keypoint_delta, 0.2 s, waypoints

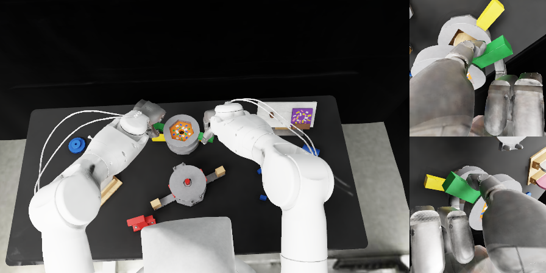R -11 1112 497, -20 93 -30, -22 -35 -91, 21, tips -53 -77 196, -50 -107 196, -30 -76 98, -10 -80 91, 9 -86 81. L -180 1112 540, -3 100 9, 10 -9 99, 20, tips -44 81 191, -44 111 192, -25 80 97, -5 82 92, 13 87 82. Camera 1240, -1 91 41, 100 2 0

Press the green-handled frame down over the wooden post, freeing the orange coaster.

R497506516499493477511507515t500501500m500500500 L498506502496502482502499521t500500500i500499500
